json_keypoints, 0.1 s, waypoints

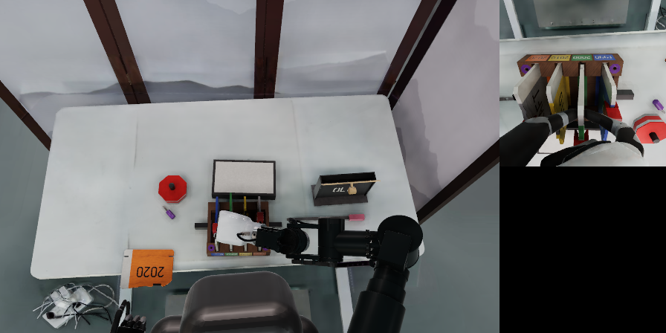R 330 21 149, 17 -1 -99, 0 100 -1, 5, tips -28 137 180, -33 160 188, -34 130 137, -57 132 135, -75 133 133. L 167 315 34, 99 16 0, 0 0 -100, 29, tips 48 127 182, 54 172 190, 48 129 136, 70 131 131, 89 132 128. Camera 1 -12 1275, 43 -2 -90, -1 -100 2
{"right": {"points": [309.6, 21.5, 266.9, 329.9, 8.3, 148.7, 330.0, 32.9, 148.6], "thumb": [-27.7, 136.9, 180.0], "index": [-33.1, 159.9, 187.6], "middle": [-34.3, 130.2, 137.1], "ring": [-57.0, 132.4, 135.2], "little": [-75.4, 132.6, 133.3]}, "left": {"points": [48.6, 294.9, 34.8, 166.8, 314.7, 10.1, 167.0, 314.6, 58.6], "thumb": [48.1, 127.5, 182.1], "index": [54.2, 171.7, 189.9], "middle": [48.0, 129.2, 135.7], "ring": [69.6, 130.5, 131.1], "little": [88.7, 132.3, 128.3]}}

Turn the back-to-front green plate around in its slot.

{"right": {"points": [309.8, 20.1, 260.8, 330.3, 10.7, 142.5, 330.2, 30.7, 142.6], "thumb": [-27.8, 136.8, 180.1], "index": [-33.1, 160.0, 187.6]}, "left": {"points": [48.0, 295.8, 34.1, 166.6, 314.7, 7.7, 166.4, 314.7, 61.6], "thumb": [47.6, 128.8, 181.6], "index": [54.2, 171.3, 189.8], "little": [88.7, 132.3, 128.2]}}
